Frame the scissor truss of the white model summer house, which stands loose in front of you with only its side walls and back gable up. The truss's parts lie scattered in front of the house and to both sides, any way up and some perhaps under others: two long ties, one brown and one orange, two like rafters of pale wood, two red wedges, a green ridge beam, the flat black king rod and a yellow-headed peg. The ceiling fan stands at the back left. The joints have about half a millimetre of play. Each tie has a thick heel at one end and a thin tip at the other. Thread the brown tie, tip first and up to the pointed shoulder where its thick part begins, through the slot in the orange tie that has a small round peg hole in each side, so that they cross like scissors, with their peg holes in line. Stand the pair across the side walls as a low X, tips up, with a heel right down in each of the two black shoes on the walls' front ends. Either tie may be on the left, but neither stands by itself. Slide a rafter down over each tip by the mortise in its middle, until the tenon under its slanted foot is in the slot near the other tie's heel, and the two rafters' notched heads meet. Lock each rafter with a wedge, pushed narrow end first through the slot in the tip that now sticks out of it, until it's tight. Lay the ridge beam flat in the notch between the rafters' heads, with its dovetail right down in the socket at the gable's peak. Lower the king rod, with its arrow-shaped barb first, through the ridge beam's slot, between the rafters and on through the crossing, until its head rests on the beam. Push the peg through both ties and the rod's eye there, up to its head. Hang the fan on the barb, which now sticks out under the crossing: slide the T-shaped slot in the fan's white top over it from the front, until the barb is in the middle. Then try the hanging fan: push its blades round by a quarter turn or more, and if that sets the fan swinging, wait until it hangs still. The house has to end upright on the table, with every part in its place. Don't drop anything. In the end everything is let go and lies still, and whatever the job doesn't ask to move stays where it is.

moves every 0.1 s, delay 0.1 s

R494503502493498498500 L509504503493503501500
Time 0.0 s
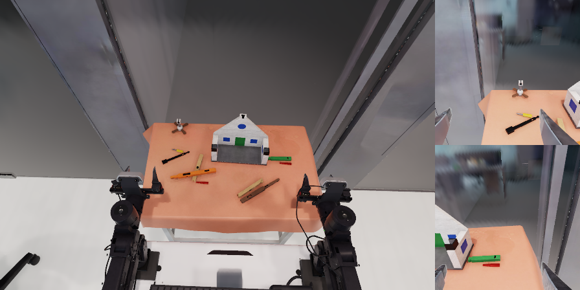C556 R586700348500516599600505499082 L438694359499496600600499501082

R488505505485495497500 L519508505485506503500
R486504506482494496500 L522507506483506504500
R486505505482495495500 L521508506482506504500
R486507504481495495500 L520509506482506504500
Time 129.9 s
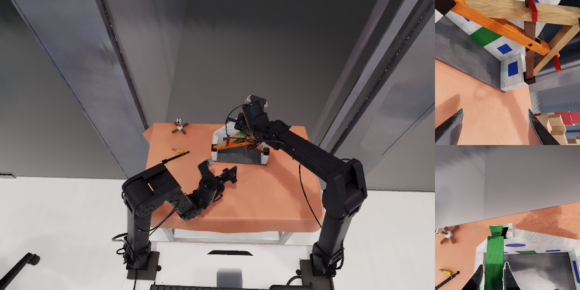C556 R525691403480569570594533494016 L516722372551531581556417496059

R501507499
R501506499
R502504500
R503503501
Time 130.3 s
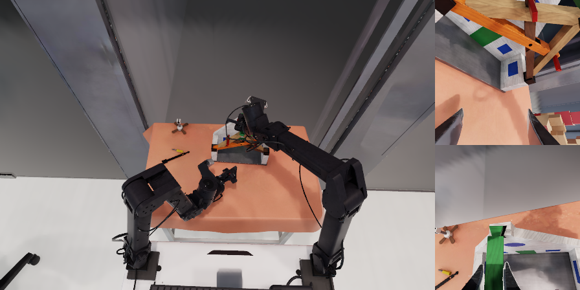C556 R525692403480569570594533494016 L516722372551531581556417496059

R504504501
R504504501
R503503501
R501503500
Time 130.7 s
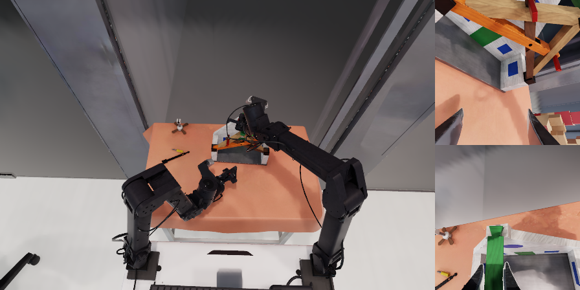C556 R526692403481569570594533494016 L516722372551531581556417496059

R501503500
R501503500
R501503500
R501503500
R501502500
R501502500
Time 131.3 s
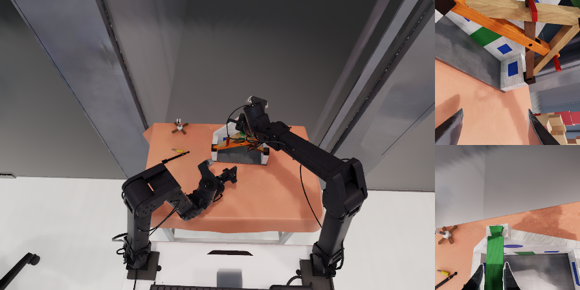C556 R526692404480569570594533494016 L516722372551531581556417496059

R501502500
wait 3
R502501500499500496490
R503501501499500493490
R503501501499501488490
R503501501499502485490
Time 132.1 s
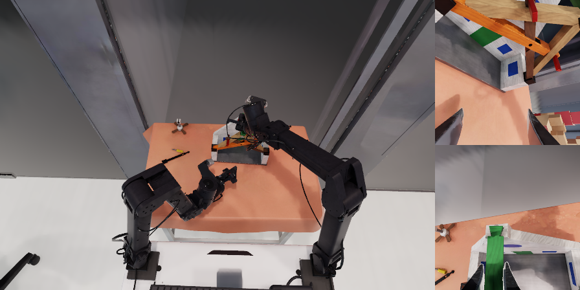C556 R526692404482571568596528495016 L516722372551531581556417496059

R502502501499502483490
R502502501499501482490
R501502501500501483490
R500502501500501485490
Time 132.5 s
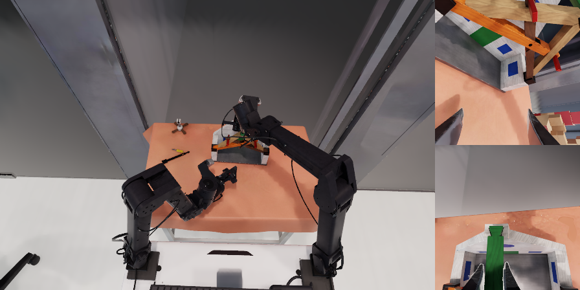C556 R525693404497574567599509495016 L516722372551531581556417496059

R500502500500501490490
R500502500500501496490
R500502500
R499503500
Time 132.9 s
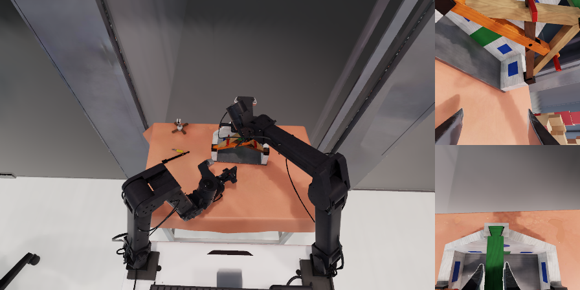C556 R525694404504574567600499495016 L516722372551531581556417496059

R499503500
R499504500
R499503500
hold
hold
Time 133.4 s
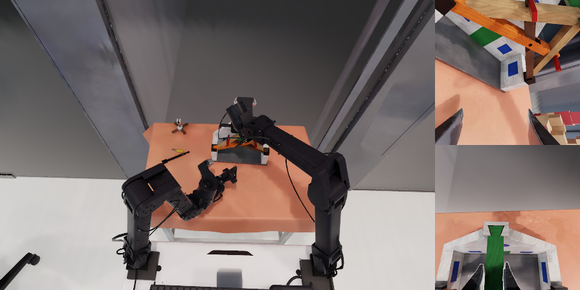C556 R525694404505574567600498495016 L516722372551531581556417496059

hold
hold
hold
hold
hold
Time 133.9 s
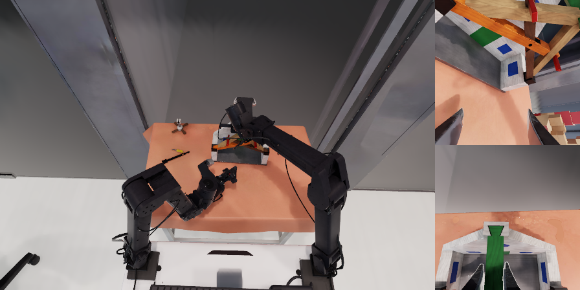C556 R525694404506574567600498494016 L516722372551531581556417496059

R500500500500500500514
R500499500500500500510
R500499500500500500507
R500498500
R500497500
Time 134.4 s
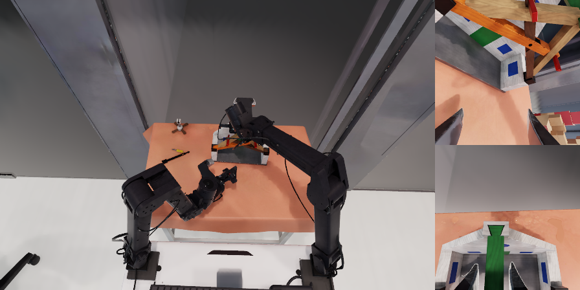C556 R525695404506574567600498494025 L516722372551531581556417496059

R500497500
R500498500
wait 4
R500493493 L490503504494495498479
R500487487 L479505507488491496479
R500482483 L472508509484488495489
R499482482 L471511509483487495500
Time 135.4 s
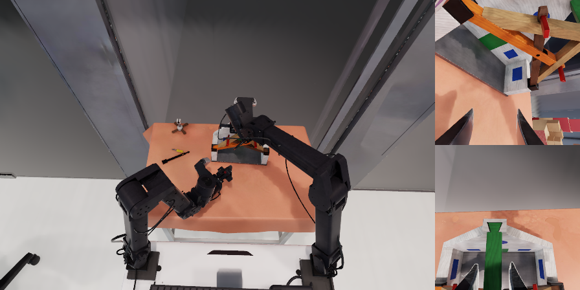C556 R525692401506574567600497494025 L511722374546536581553416507039

R500490489 L472512508483487495500
R500497495 L473510508483487495500
L474509507483488494500
L474510507483488494500
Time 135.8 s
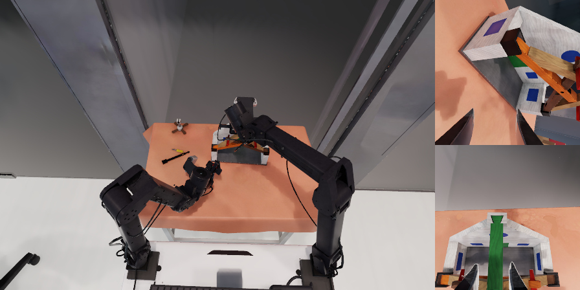C556 R524688398506574567600497494025 L500725378535550579545417533038

L474511507483488494500
L474510507483487494500
L474509506483487494500
L473509506483488495500
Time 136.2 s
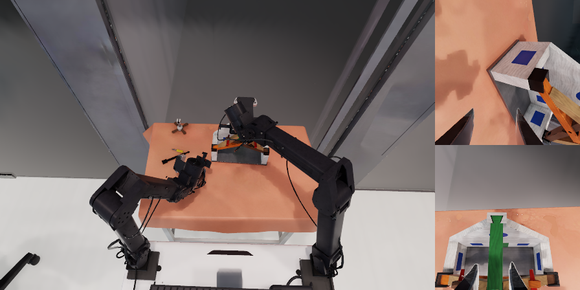C556 R524688398506574567600497494025 L490728382526563573531423556038

L473509505483488495500
L473509505483488494500
L474509505483487494500
L474509505483487494500
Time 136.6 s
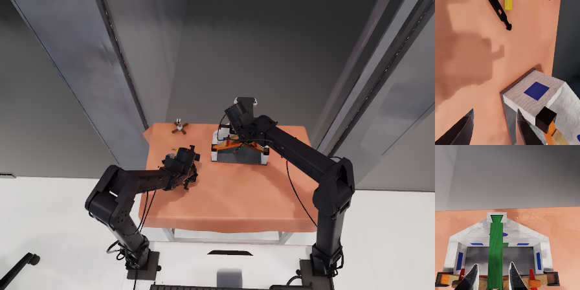C556 R524688398506574567600498494025 L479730386519575563515435574038

L474510504483488495500
L474511503482488495500
L474510503482488494500
L474510503482487494500
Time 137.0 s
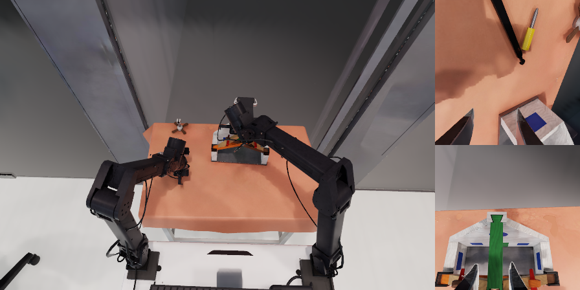C556 R524688398506574567600497494025 L469733389515585550498450587038

L474510503482487494500
L474509502482487494500
L474509501482487494500
L475509501482488494500
